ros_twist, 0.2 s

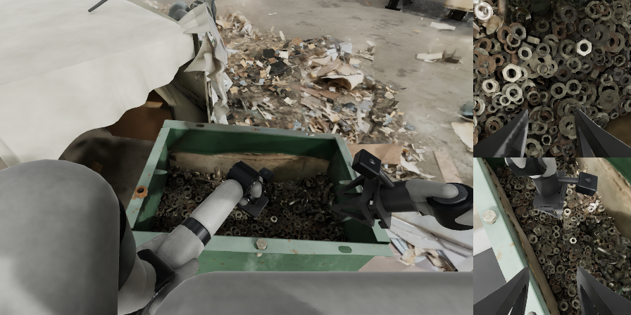R 352 -166 340, 35 65 -67, 88 -48 0, 42. L 470 11 120, 22 -20 -96, -63 -77 2, 41. Base. Camera 63 58 779, 69 1 -72, 0 -100 -1

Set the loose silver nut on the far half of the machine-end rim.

right_twist: {linear: {x: 0.000, y: 0.000, z: 0.000}, angular: {x: 0.00, y: 0.00, z: 0.00}}
right_gripper: {position: 0.044}
left_twist: {linear: {x: 0.019, y: -0.121, z: -0.069}, angular: {x: 0.00, y: 0.00, z: 0.00}}
left_gripper: {position: 0.042}
cmd_vel: {linear: {x: 0.000, y: 0.000}, angular: {z: 0.00}}
